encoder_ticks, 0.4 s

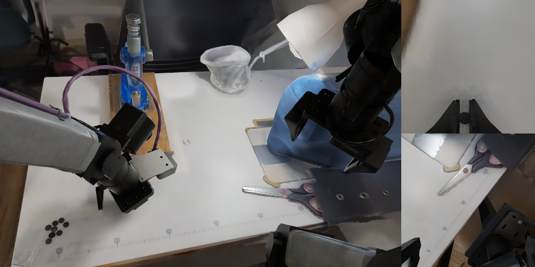R joints -25 61 69 -91 4 29, 136 -306 228, 8 -11 -99, -81 -58 1, 89. L joints -44 100 45 -16 6 23, 230 -18 14, 17 -31 -94, -93 -37 -4, 8. Camera -78 7 563, 62 -27 -74, -25 -96 14
1766,2743,2829,1014,2095,2381,89,1545,3182,2565,1867,2120,2312,8

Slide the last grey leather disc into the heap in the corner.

1766,2743,2829,1014,2095,2381,90,1609,3094,2449,1839,2144,2383,7
